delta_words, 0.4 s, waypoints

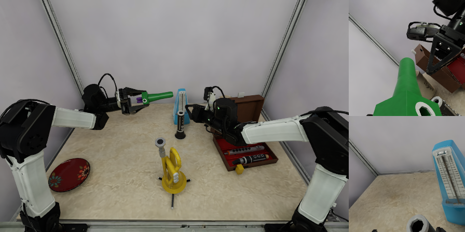R 76 443 589, -59 13 80, 74 48 47, 48. L -122 384 570, 98 -12 13, 18 67 -72, 50. Camera 659, 0 64 77, 100 0 0

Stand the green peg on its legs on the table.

R left 7 up 42 away 35 tipnear 34 ccw 10 tipleft 13 close 1 L right 1 down 5 tipaway 0 close 5
